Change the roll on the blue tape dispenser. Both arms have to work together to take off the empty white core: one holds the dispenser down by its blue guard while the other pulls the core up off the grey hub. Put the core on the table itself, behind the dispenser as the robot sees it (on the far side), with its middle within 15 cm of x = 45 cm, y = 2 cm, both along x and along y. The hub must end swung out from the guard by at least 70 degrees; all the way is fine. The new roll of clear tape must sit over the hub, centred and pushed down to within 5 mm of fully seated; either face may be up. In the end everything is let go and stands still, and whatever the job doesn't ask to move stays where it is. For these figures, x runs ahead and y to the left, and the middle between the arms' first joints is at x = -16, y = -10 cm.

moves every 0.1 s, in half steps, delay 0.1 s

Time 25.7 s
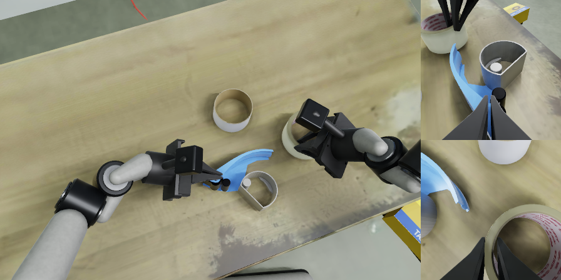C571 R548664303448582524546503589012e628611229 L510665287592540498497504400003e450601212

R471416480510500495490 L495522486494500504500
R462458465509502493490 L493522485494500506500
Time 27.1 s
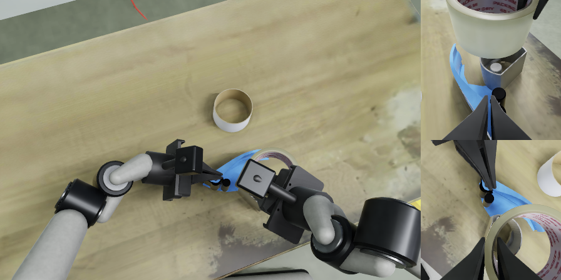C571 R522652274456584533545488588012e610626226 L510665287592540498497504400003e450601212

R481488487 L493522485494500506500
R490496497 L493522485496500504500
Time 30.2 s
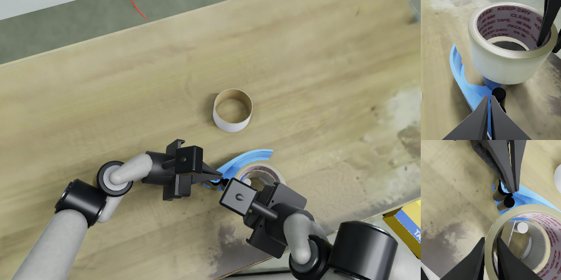C571 R520659272457583535546487588012e608629222 L510665287592540498497504400003e450601212

R506510502 L495522486494500506500
R506508504 L495522486494500504500
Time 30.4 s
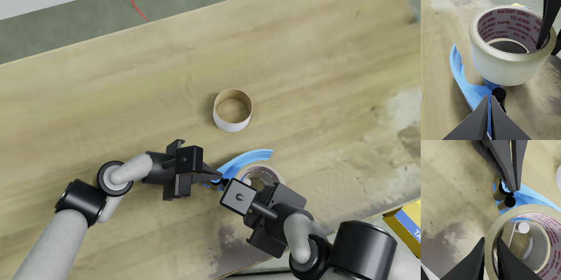C571 R520659272457583535546487588012e609629222 L510665287592540498497504400003e450601212

R504506504 L493522485494500504500
R502504504500500502490 L493522485496500506500
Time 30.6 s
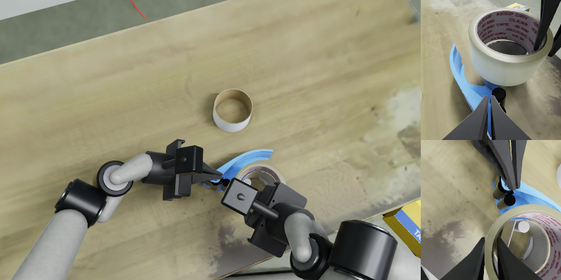C571 R521660273457584534545487588012e610628222 L510665287592540498497504400003e450601212

R502506502498500504490 L493522485496500506500
R504508502491500507490 L495522486494500504500
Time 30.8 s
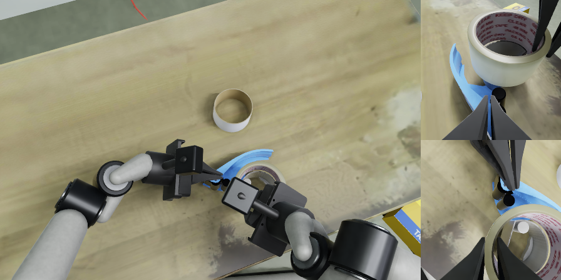C571 R521660273455583533545489588012e611628222 L510665287592540498497504400003e450601212

R502508502487500513490 L495522486494500504500
R500510502487508513490 L493522485494500504500
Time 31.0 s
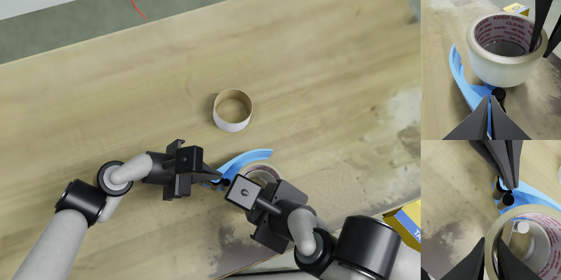C571 R522661274452582531547494588012e612628221 L510665287592540498497504400003e450601212

R498510502489516511490 L495522486494500504500
R492510493491514509490 L493522485494500504500
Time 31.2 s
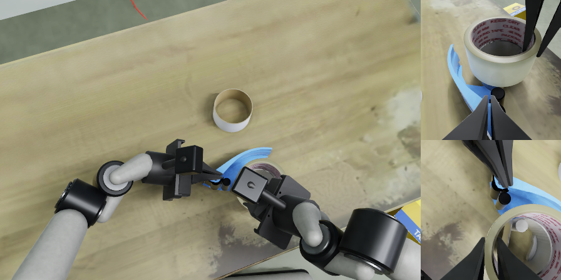C571 R522662275451581531552499586012e611631219 L510665287592540498497504400003e450601212

R490508493496512504490 L495522486494500504500
R490510493498510502490 L495522486496500504500
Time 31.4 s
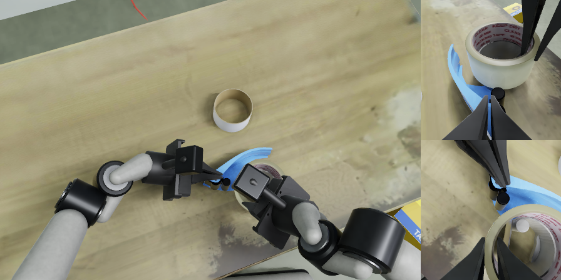C571 R521663275451581532554500584012e609632217 L510665287592540498497504400003e450601212

R490510495498512502490 L493522485494500504500
R492510497498512500490 L493522485494500506500
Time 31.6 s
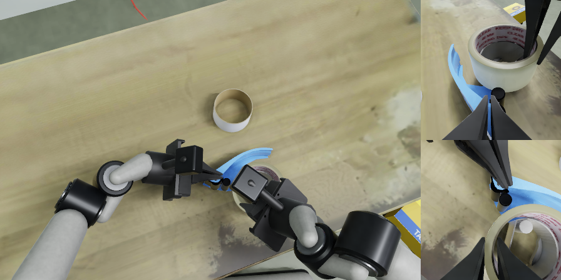C571 R520664274451581533557501582012e607634215 L510665287592540498497504400003e450601212

R494506498498508500490 L495522486494500504500
R494506498498508500490e470520476 L495522486494500504500
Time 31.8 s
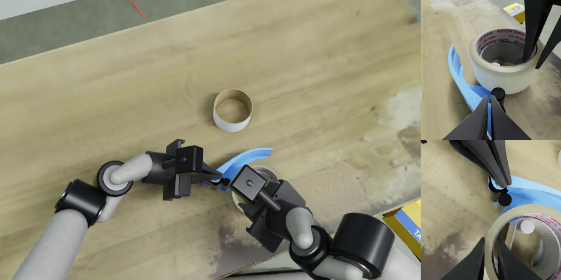C571 R520665275453581535561500580012e604636213 L510665287592540498497504400003e450601212

R494508500500512500490e464524469 L493522485494500506500
R490510495498514502490 L493522485494500506500
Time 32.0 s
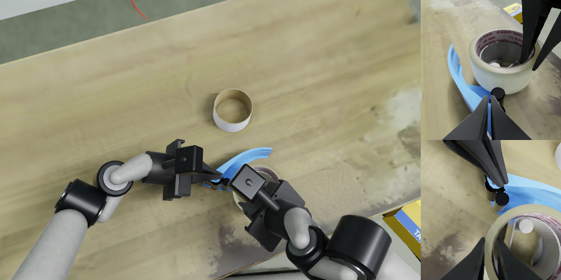C571 R520666275455581537564500577012e601638210 L510665287592540498497504400003e450601212

R492510495498512502490 L495522486494500504500
R494506498498508500490 L495522486496500504500
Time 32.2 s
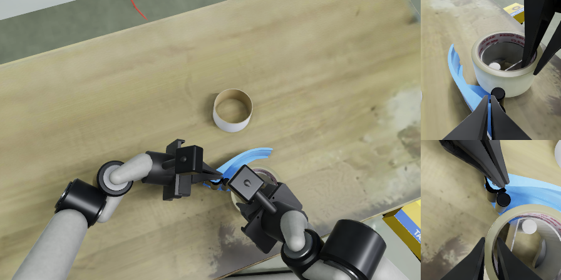C571 R519666275456581539567501575012e599640208 L510665287592540498497504400003e450601212

R494506498498510500490 L493522485496500504500
R494506500500512500490e462516469 L493522485494500506500
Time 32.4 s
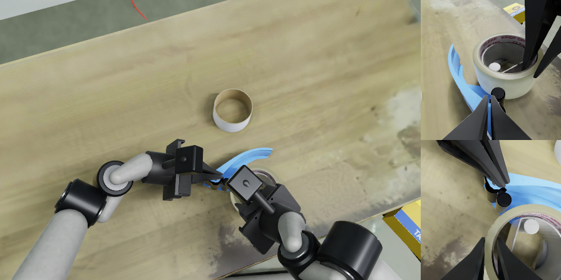C571 R519667275458581541570500572012e596641206 L510665287592540499497504400003e450602212

R492510499498512500490 L495522486494500506500
R492508493498508502490 L493522485494500504500
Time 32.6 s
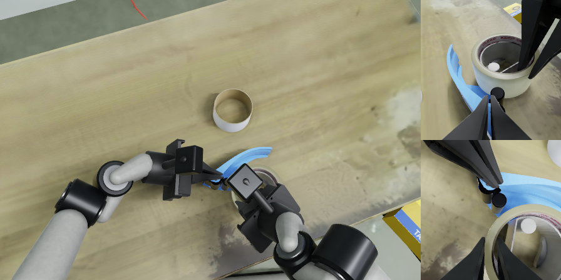C571 R519668276459581542572500569012e594642204 L510665287592540498497504400003e450601212

R492506493 L493522485494500504500
R496508494 L493522485496500504500
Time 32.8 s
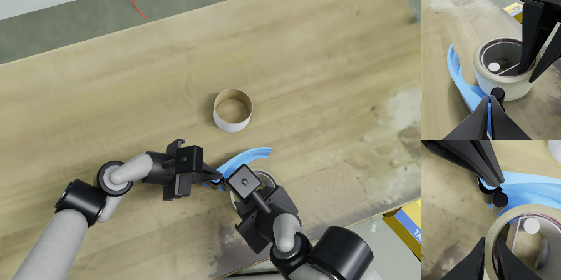C571 R519669275460581542573501569012e592642203 L510665287592540498497504400003e450601212

R496504498 L493522485496500504500
R498502498e490502493 L493522485494500506500
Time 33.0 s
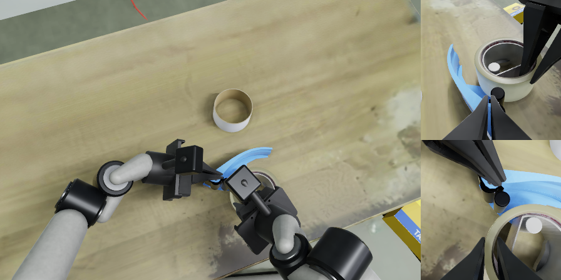C571 R518669275459581542573501569012e592642202 L510665287592540499497504400003e450602212

Re488502493 L493522485494500506500
R496500496 L493522485494500506500
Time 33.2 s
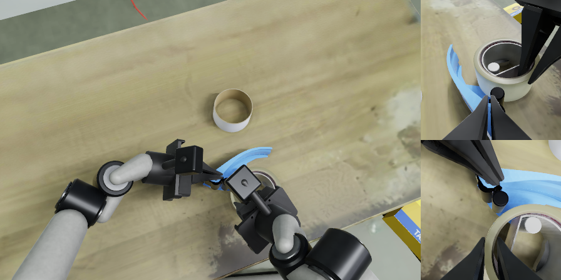C571 R519670276460581543573500568012e592643202 L511665287592540498497504400003e450602212

R494500494 L493522485494500504500
R496500496 L493522485494500504500
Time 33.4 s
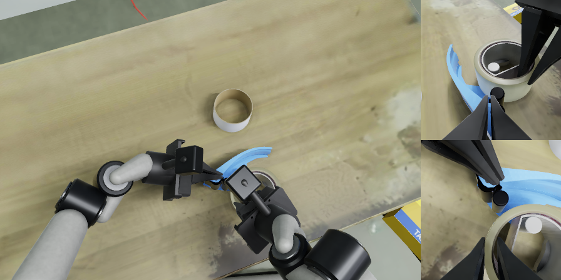C571 R519670276460581543573500568012e592643202 L511665287592540498497504400003e450602212

R496498496 L493522485494500506500
R498500496 L493522485494500506500
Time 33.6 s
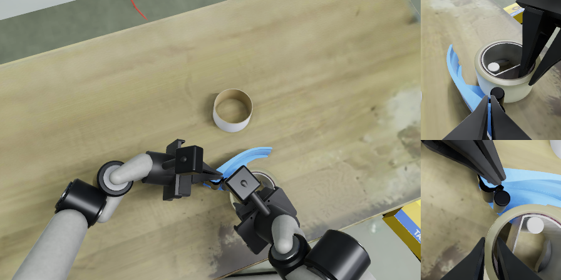C571 R519670275460581542573501568012e592643202 L511665287592540498497504400003e450602212

R498500496 L493522485494500504500
L493522485494500504500
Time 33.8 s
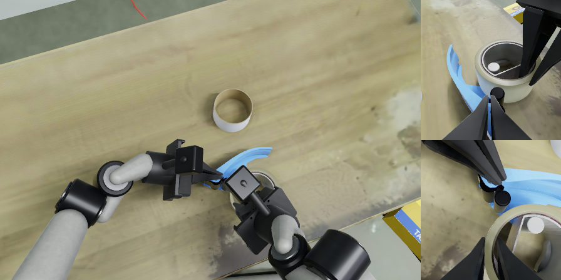C571 R518670275460581542573501568012e591643201 L511665287592540498497504400003e450602212

L493522485496500506500
L493522485496500506500
L493522485494500504500
L493522485494500504500
L493522485494500504500
R500500502 L493522487494500506500
R502500504 L493522487494500504500
R502502504500500498514 L493522487494500504500
R502502504500500498511 L493522487496500506500
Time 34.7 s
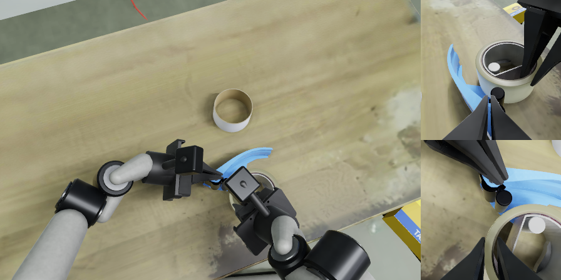C571 R518670275460581542573501568012e591643201 L511665287592540498496504400003e450602212

R502500502500500500509 L493522485496500506500
R504500504 L493522485494500506500
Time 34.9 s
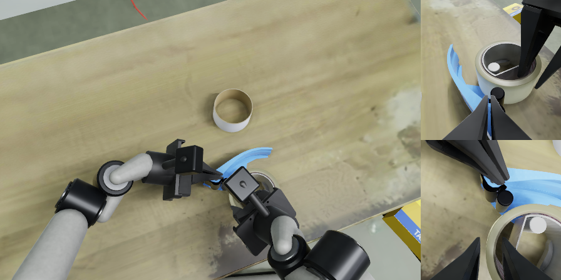C571 R518669275460581542573501569021e591643201 L511665287592540498496504400003e450602212

R504502504 L493522485494500506500
L493522485494500506500
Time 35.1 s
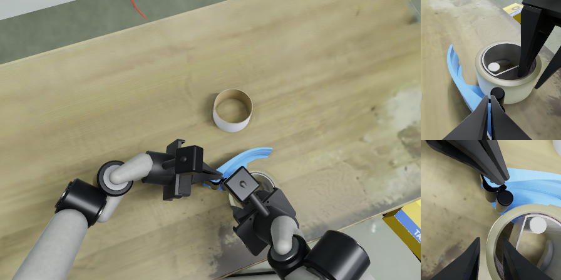C571 R518669275460581542573501569021e591643202 L511665287592540498496504400003e450602212

R504486504500494500500 L493522485496500504500
R506470506500490500500 L493522485496500506500
R506460506500486500500 L497508490494500506500
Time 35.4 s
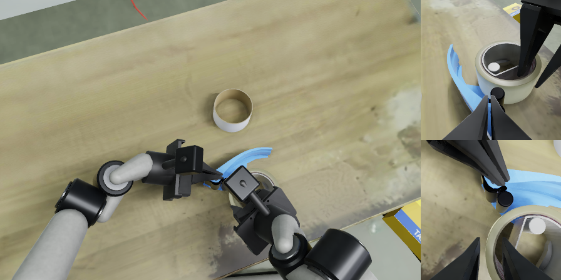C571 R519667275458582540570501571021e592642204 L511665287592540498496504400003e450601212

R504460504500482500500 L500496494494500506500
R506460500502478498500 L498476496
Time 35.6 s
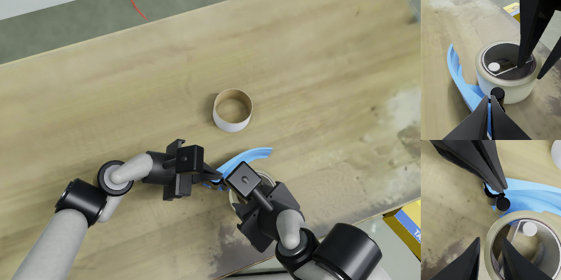C571 R518663275455581537566502575021e595640208 L511665286591541498497502400003e450600212

R508460497502476498500 L496458500
R520462477500476500500 L476446502
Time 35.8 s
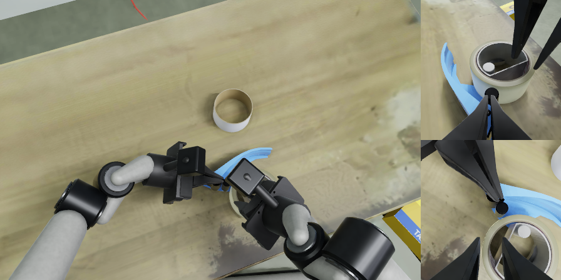C571 R520657275452581533558501582021e600637213 L510662284591542496496499400003e448597211

R533464460500478500500 L457440509
R533478462500484498500 L454456505
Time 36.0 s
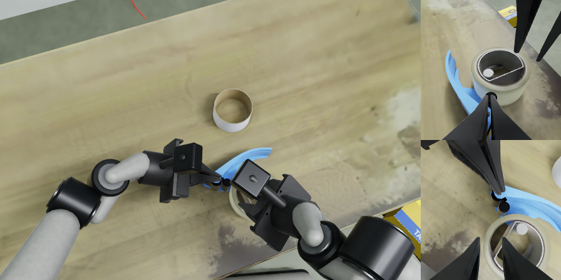C571 R522654272449580531553501585021e605635214 L507659285591542497497499400003e447595210

R524492474498490496500 L466470502
R515496479498492498500 L476474504
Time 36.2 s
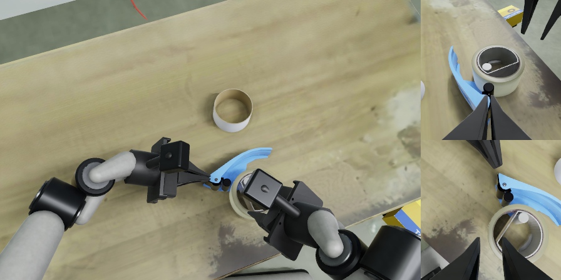C571 R524653269449581529550501586021e609634215 L503657284590542496497498400003e445592209

R511494483500494500500 L480476505
R509494487 L482478505
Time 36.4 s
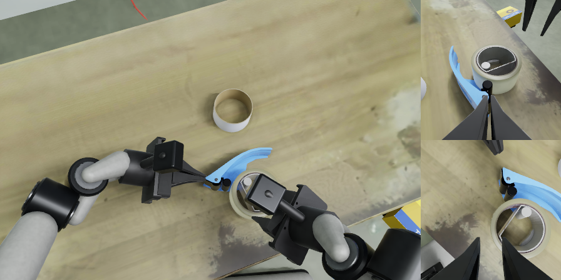C571 R525652266448582526547502588021e611632215 L501656284591542496497498400003e445591208

R510494495502498498500 L484480505
R510494501502498498500 L485480507
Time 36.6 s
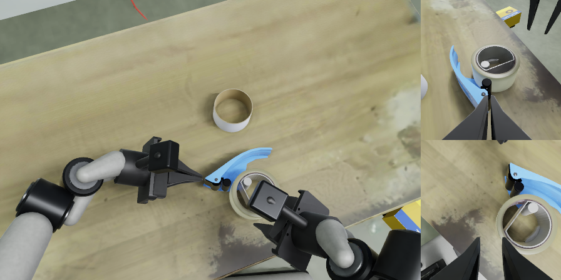C571 R526652265449582525547502588021e613631215 L500655283591542496496498400003e444591208

R508494501 L487482507
R506494498502498500500 L487482507
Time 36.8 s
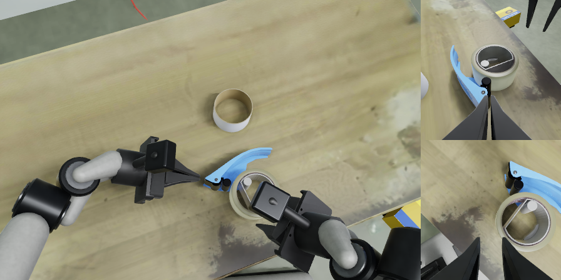C571 R527652265448582525546502589021e615630216 L499654283591542496496498400003e444590208

R506494496 L487482507
R508494499 L487482507
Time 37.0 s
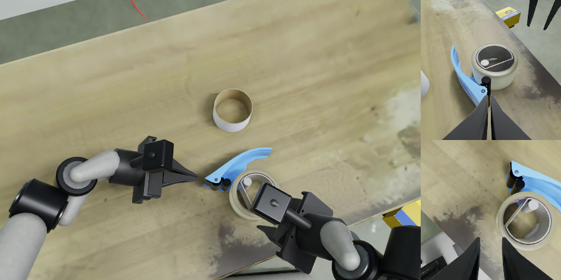C571 R527651264448582524545502589021e616629217 L498654283591542496496498400003e444590208

R504496500 L491484507
R502498504 L495486508
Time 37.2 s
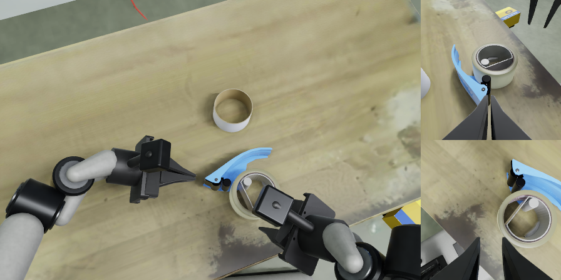C571 R527651264448582525545502589021e617629217 L498654283591542496497498400003e444590208

R500498504 L497486508
L497486508
